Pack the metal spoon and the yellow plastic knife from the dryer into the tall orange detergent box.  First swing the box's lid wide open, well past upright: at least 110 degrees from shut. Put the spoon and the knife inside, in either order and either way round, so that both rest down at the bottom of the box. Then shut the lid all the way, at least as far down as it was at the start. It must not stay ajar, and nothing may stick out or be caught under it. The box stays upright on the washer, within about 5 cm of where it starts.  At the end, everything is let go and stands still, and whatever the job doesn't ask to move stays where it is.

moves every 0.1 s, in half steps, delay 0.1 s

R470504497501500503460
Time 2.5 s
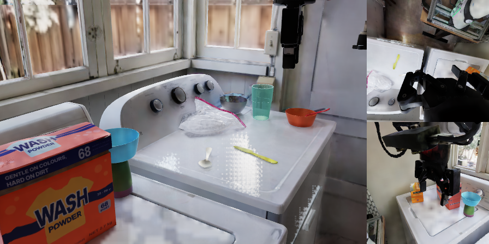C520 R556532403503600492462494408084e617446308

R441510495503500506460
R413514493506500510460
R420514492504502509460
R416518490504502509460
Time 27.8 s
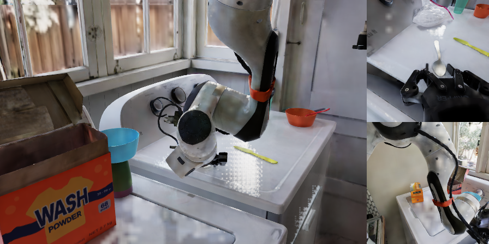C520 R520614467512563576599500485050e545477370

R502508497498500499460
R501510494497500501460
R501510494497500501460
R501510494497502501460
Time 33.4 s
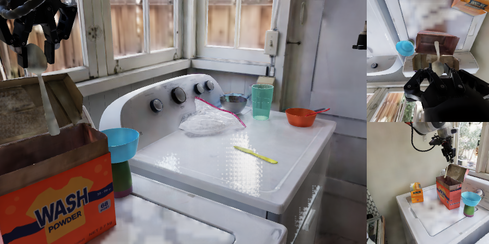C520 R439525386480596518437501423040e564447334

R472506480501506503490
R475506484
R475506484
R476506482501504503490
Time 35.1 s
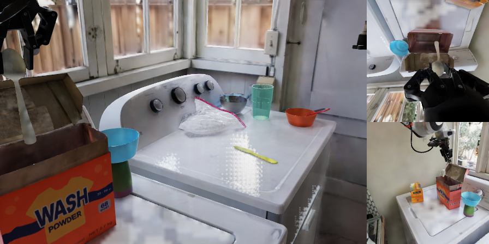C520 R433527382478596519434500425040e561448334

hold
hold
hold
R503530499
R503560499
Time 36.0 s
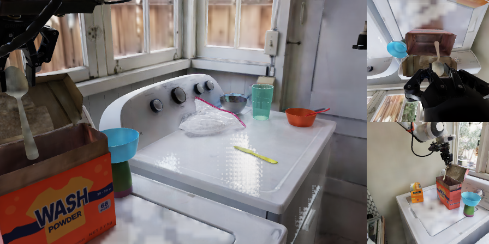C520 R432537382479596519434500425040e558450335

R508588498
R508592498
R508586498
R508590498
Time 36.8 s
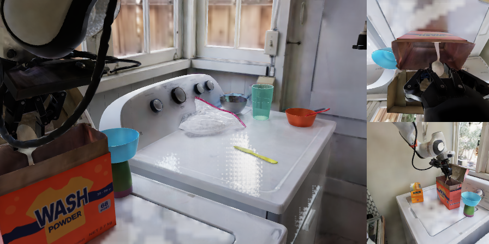C520 R433564382479596519434500425040e550455339

R505580498
R505558498
R507548499
R507538499
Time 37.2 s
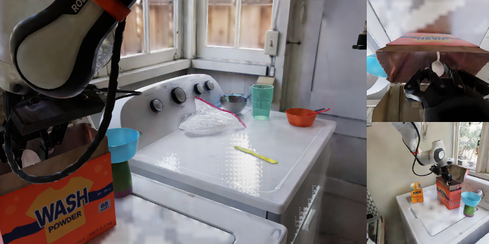C520 R432575382479596519434500425040e546458340

R507534499
R508528498
R508524498
R508522498
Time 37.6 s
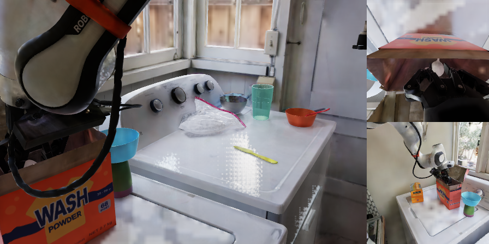C520 R432579382479596519434500425040e544460341

R508520498
R509520500
R509520500
R509518500
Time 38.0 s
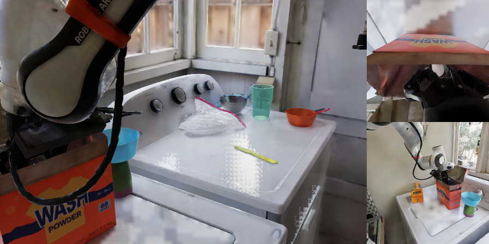C520 R432582382479596519434500425040e543461342

R510512499
R508506498
R508502498
R508500498
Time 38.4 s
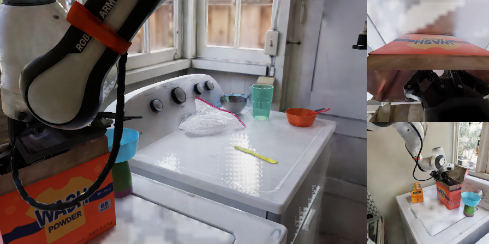C520 R432584382479596519434500425040e542462342

R510500499
R510500499
R510498499
R507498499
R507496499
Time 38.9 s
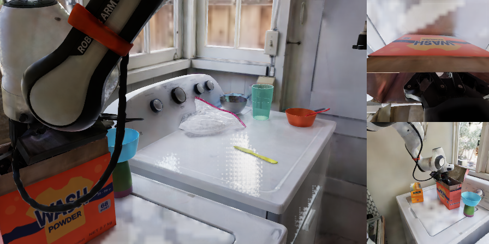C520 R433584382478596519434500425040e542461342

R505494498
R505494498
R504494500
R503496499
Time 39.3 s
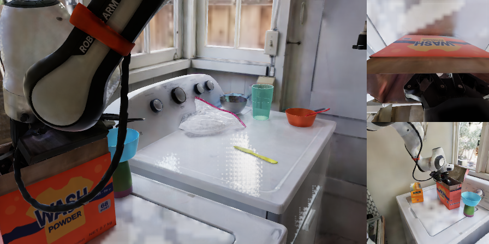C520 R433584382478596519434500425040e543461342

hold
hold
R500502500500500500515
R499502502500500500515
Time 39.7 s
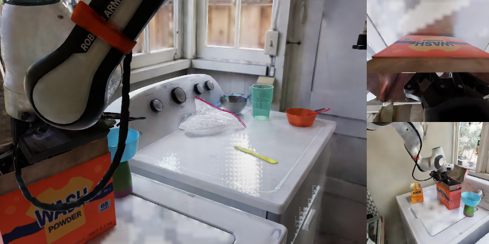C520 R434584382478596519434500425040e543461342

R499500502500500500515
R499500502500500500509
hold
hold
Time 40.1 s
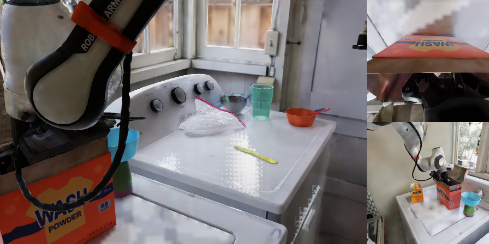C520 R434584382478596519434500425055e543460341

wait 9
R498458499
R499414497
R502374497
R509352491
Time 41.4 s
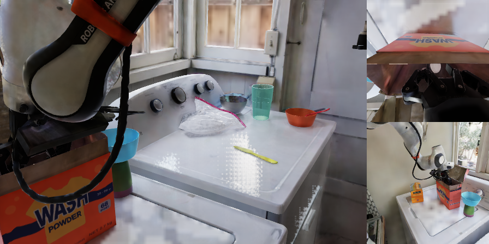C520 R432576383477595521433500426055e546458340

R521344487
R530344483496498495500
R551372494492506493500
R570398507489514491500
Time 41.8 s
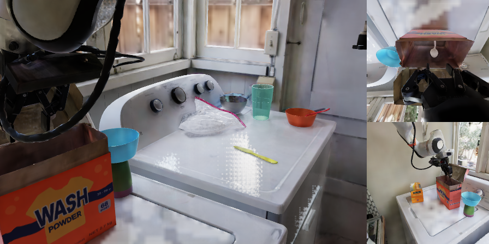C520 R435551383477595522431501427055e556451337

R583438523484524491500
R589470533483530490500
R577492527484528491500
R577502527483532493500
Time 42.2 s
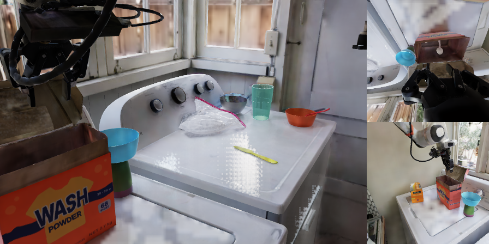C520 R446542390484596521422500437055e564447335

R578504525483536493500
R574502523483534493500
R577502527482534495500
R581502527482536495500
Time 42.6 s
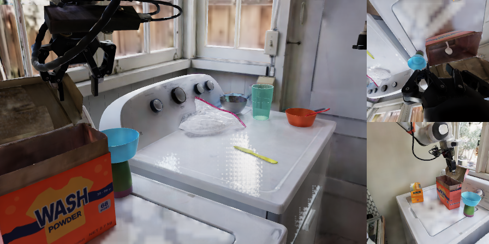C520 R457543397490598518412500452055e567446335

R578504525482534495500
R579506526482536495500
R580510524482536495500
R580512524482536495500
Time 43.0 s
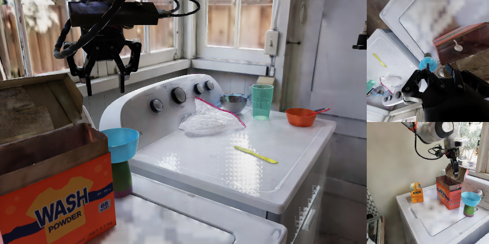C520 R468543404496599514405500469055e570445336

R580514524481540501500
R579516523480544507500
R575518521479548513500
R572518519479550518500
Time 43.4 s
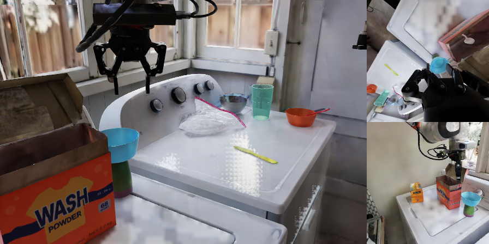C520 R481546412497600507401498490055e573445336

R567520519479550521500
R564522520481550522500
R564524522483550523500
R563526523485552523500
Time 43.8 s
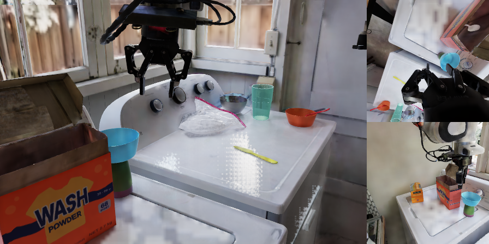C520 R492549417490600500402490516055e578444336

R564528524484552525500
R564528524484552525500
R566528525485552523500
R565528527485552523500
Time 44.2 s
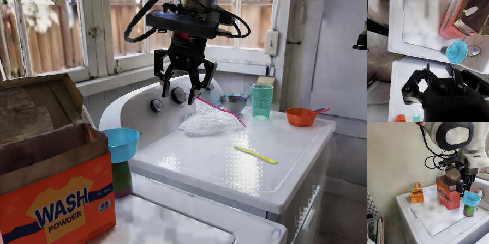C520 R503554423480598497411483542055e582443336

R564528529485552523500
R563528531485552523500
R564528533485552523500
R564528533485552523500
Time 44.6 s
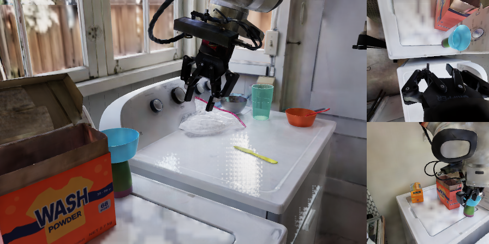C520 R516559430468595496430479568055e584443337

R565528536486552522500
R564528538486552522500
R563530542486550522500
R563534544486550522500
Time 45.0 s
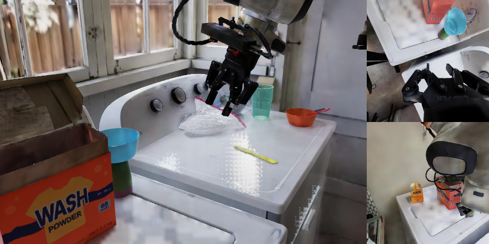C520 R526562434459591498450479584055e586443339

R565536548487550520500
R566538550488550518500
R565538552489550519500
R565538552489548519500
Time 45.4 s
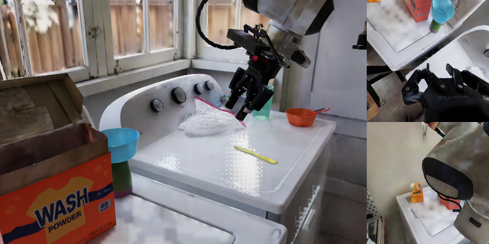C520 R537567441451587503476483596055e586444342

R565540552489548519500
R567542553489548519500
R565544552489548519500
R562544553487548520500
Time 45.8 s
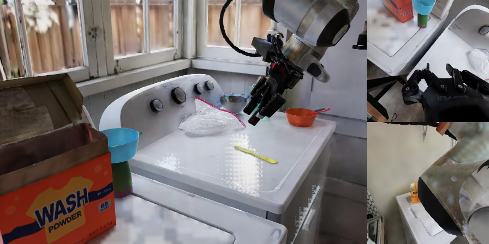C520 R549573447445583511504489599055e585445347

R559546554487548520500
R556546556488548521500
R555550558493548521500
R555556558497548521500
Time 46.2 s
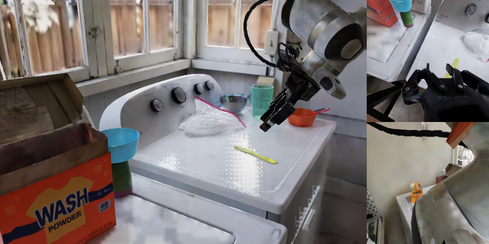C520 R560580453442578523534498594055e583448354

R536542547500532516500
R538546546506532515500
R540548552510536515500
R532540545511528513500
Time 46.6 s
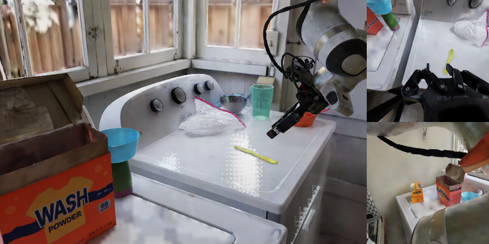C520 R566586457442575533550501587055e582451360

R537548544512528511500
R533548544512528511500
R530548544512530511500
R521536537510520508500
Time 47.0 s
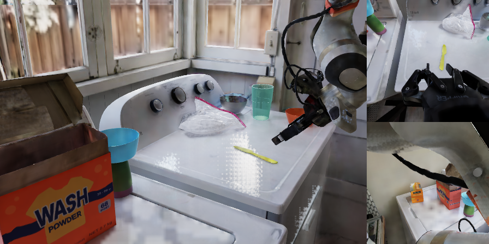C520 R573593460445571544563501577055e580455365

R516532534510516506500
R513526535510514506500
R511524534510514506500
R511524529509512505500
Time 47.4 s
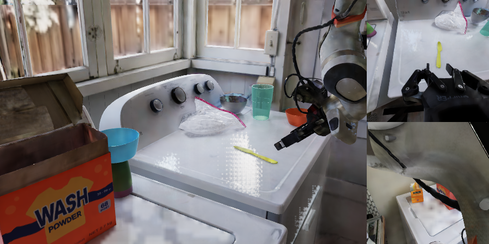C520 R575597462448569550570501571055e579458369

R509522528509512505500
R508520527509510505500
R508518527510510503500
R508518527510510503500
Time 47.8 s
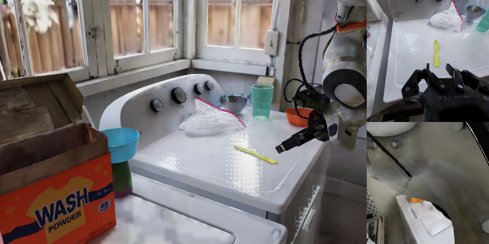C520 R577600463450567554574502567055e579460372

R507514524510508503500
R503510523508504502500
R502506522508502502500
R500502521508500502500
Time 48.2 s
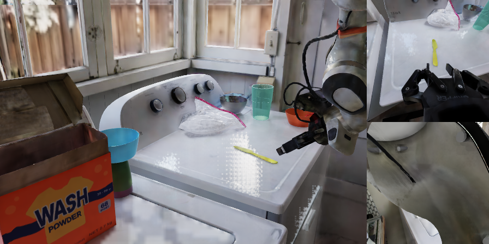C520 R578602464451567556576502565055e579461373

R498502520508500502500
R498502520507500499500
R498504515
R499504511
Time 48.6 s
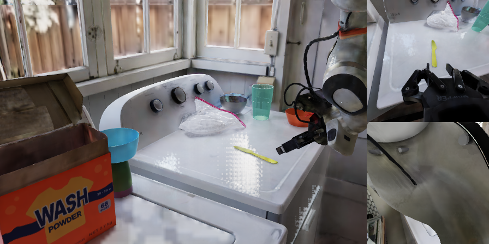C520 R578602466451565558576501565055e579461374

R497502505
hold
hold
hold
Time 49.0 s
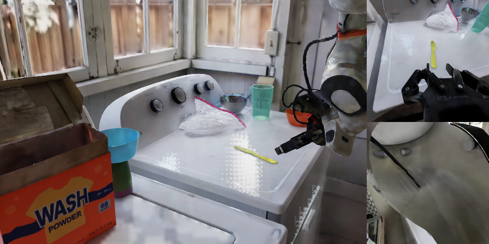C520 R578603467451565558576500565055e578462375

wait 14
R497502501499500502489
R495506504499500502489
R492508507499500502491
R490512510
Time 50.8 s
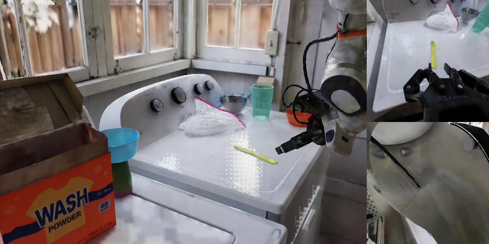C520 R578603467451565558576500565043e578462375

R488516514
R489518515
R490522517
R490526517
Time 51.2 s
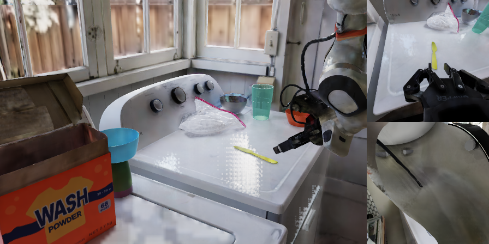C520 R576603468450564558576500565043e578463375

R490528517
R490530517
R490530517
R490530517
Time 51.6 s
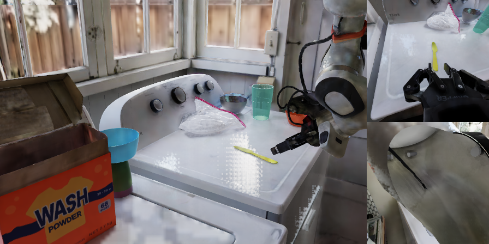C520 R575604469450564558576500565043e577464376

R489530519
R489530519
R490530517
R490530517
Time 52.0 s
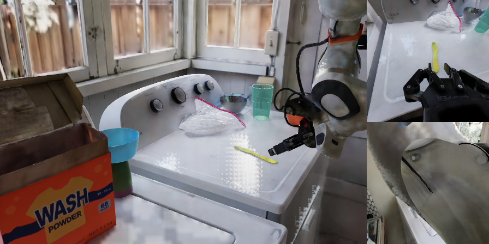C520 R573606470450564558576501565043e576466378

R490530517
R490530517
R490530517499498497500
R490532517
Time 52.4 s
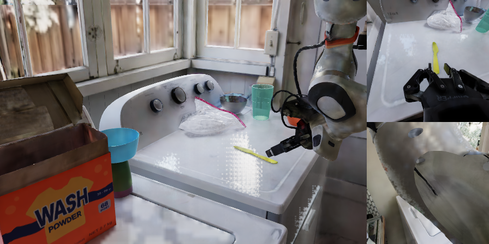C520 R572607472450564558576501565043e576467379

R491532516
R492534514
R493536512
R494532510
